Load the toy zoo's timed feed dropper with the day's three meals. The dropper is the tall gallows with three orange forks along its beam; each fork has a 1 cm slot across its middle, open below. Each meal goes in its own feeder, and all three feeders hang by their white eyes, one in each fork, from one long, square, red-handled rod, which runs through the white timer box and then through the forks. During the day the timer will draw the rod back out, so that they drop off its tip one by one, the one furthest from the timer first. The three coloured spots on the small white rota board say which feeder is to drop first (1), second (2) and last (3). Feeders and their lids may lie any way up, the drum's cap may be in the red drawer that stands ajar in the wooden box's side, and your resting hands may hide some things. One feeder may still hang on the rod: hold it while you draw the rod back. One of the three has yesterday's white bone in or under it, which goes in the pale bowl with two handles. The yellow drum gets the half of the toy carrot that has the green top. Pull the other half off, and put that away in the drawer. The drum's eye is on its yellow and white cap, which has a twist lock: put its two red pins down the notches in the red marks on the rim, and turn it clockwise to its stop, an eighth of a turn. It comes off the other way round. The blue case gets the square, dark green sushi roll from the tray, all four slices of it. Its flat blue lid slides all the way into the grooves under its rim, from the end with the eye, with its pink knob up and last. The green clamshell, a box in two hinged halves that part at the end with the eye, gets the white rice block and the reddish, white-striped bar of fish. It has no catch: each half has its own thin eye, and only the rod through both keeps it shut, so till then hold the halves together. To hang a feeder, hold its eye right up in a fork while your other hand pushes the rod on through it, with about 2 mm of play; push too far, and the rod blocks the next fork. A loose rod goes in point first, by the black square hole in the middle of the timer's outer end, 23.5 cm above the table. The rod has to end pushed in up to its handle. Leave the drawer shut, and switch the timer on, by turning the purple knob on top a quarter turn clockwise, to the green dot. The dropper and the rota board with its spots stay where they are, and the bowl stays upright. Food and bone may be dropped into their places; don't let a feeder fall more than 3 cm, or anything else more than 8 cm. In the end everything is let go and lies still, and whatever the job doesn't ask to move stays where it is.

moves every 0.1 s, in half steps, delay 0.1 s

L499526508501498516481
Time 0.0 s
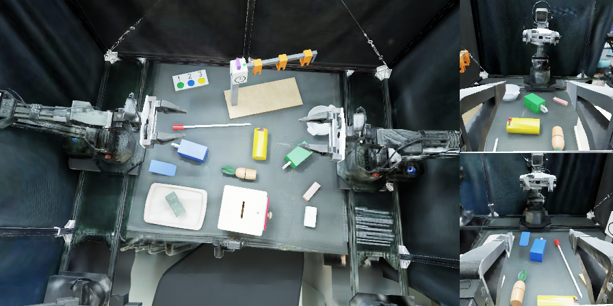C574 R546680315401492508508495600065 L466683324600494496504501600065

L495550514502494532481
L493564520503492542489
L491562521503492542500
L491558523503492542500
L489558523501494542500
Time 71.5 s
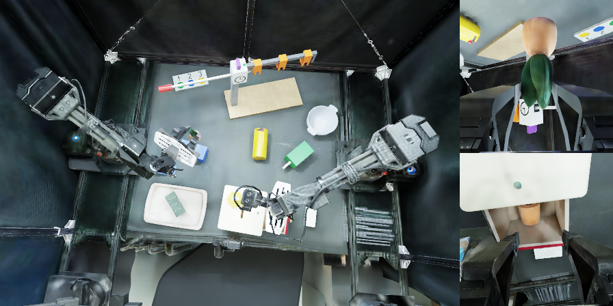C574 R536730266502600501529499596049 L470714328545558568582503443030

R486486569496544500500
R490492571496544498500
R495496574498544498500
R495498574498544498500
R495502576498544498500
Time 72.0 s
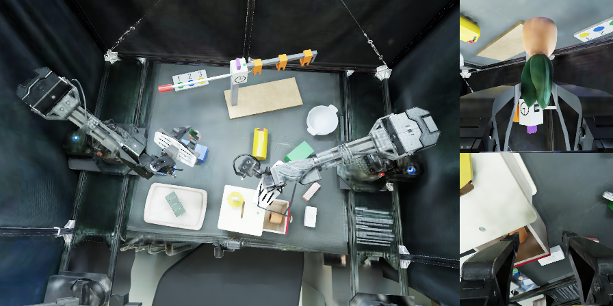C574 R532729281503600498559500581049 L470714328545558568582503443030

R495504576496544498500
R497508578496544498500
R497508578496544498500
R497514578496544498500
R497518578496544498500
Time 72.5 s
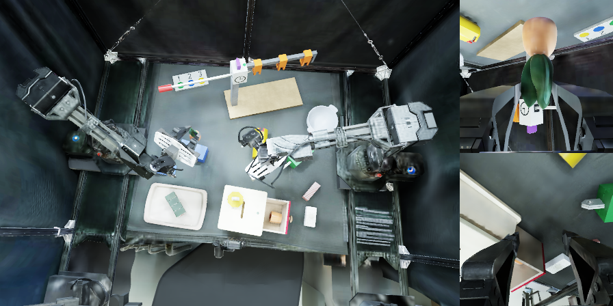C574 R530731298504600495582500557049 L470714328545558568582503443030

R497522578498544498500
R499528576498544496500
R501534574496542496500
R503536576496542496500
R505540576496544496500
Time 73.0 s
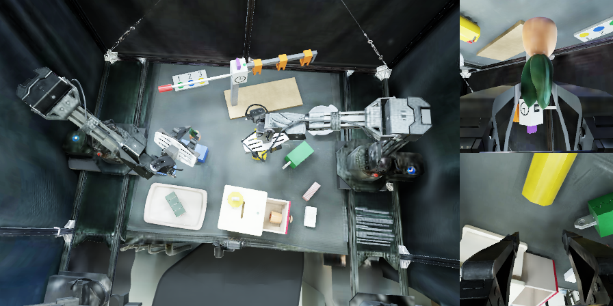C574 R528735315501600492596501527049 L470714328545558568582503443030

R504538570498542496500
R507530546498528498500
R508528538498524498500
R508528532498522498500
R508528532498522498500
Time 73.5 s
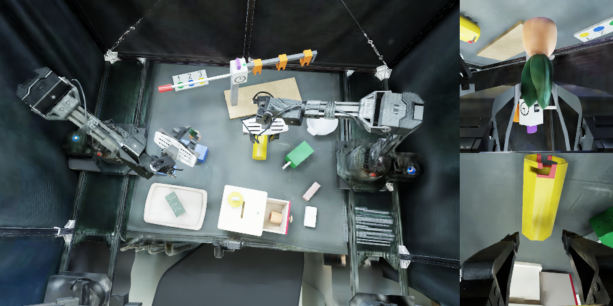C574 R528741328499600490600501502049 L470714328545558568582503443030

R508526530498518498500
R509518517498512498500
R508518507498506498500
R508522499
R508524497
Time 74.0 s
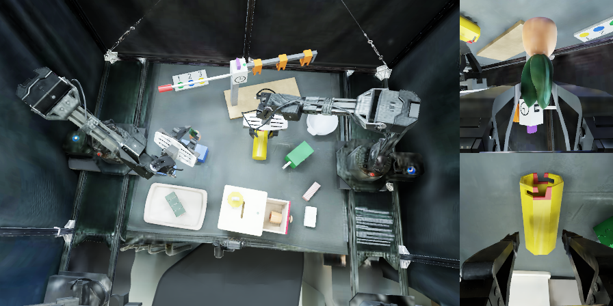C574 R528745332498599490600501493049 L470714328545558568582503443030

R508524499500504496500
R508524499
R508524497
R508518497
R508512497
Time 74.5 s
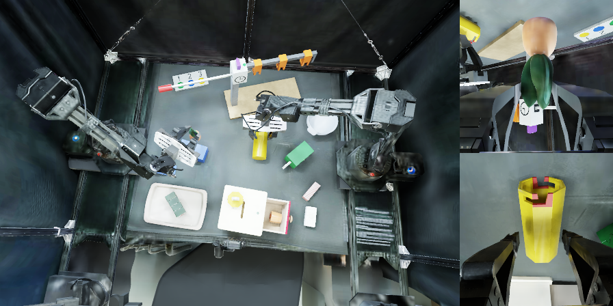C574 R528749332499599490600501492049 L470714328545558568582503443030

R508508497
R508506497
R510506499
R510506499
R508506497
R508506497
R508506497
R508506499
R510506499
R508506497
R508506497
R508506497
R508506497
R510506499
R510506499
R508506497
R508506497
R508506497
R508506497
R510506499
R508506499
R508506497
R508506497
R508506497
R510506499
R508506499
R508506497
R508506497
R508506497
R510506499
R508506499
R508506497
R508506497498502498515
R508506497498502498515
R510506499498500498509
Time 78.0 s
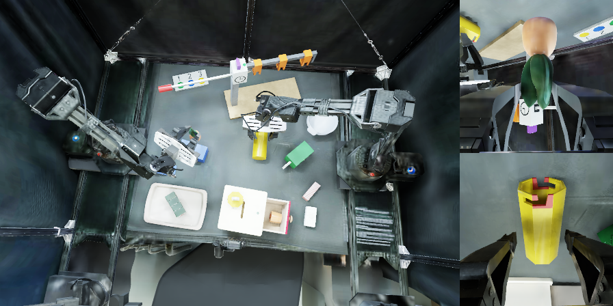C574 R528749332499599489600500492059 L470714328545558568582504443030

R508506499
R508506499
R508506499
R508516497
R508528497
R508524497
R506522498
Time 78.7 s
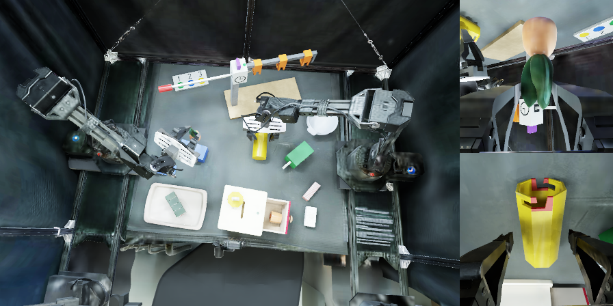C574 R528751332499599489600500491064 L470714328545558568582504443030

R506524496
R506524496
R506518496
R506516496
R506516496
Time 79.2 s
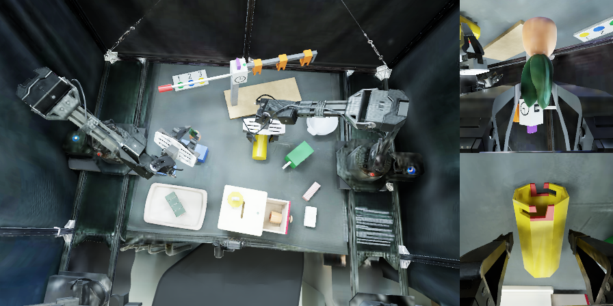C574 R528755332499599489600500491064 L470714328545558568582504443030

R506518496
R506518496
R506514496
R506508496
R506506496
